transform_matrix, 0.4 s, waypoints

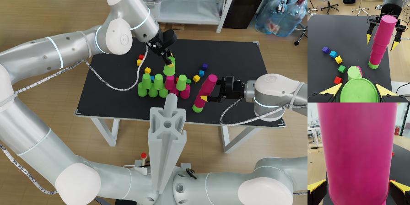R 449 -177 189, 24 90 -36, 97 -26 0, 84. L 513 8 323, 2 -57 -82, -100 -7 3, 46. Camera -90 49 962, 50 3 -86, 6 -100 0
right matrix: 0.087 0.967 0.240 0.449 0.345 -0.255 0.903 -0.177 0.935 0.004 -0.356 0.189; gripper: 0.084
left matrix: 0.074 -0.997 0.020 0.513 -0.821 -0.072 -0.566 0.008 0.566 0.025 -0.824 0.323; gripper: 0.046

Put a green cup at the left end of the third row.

right matrix: 0.089 0.967 0.239 0.449 0.347 -0.255 0.903 -0.177 0.934 0.002 -0.358 0.189; gripper: 0.085
left matrix: 0.079 -0.997 0.017 0.531 -0.816 -0.075 -0.573 0.063 0.572 0.031 -0.819 0.292; gripper: 0.040
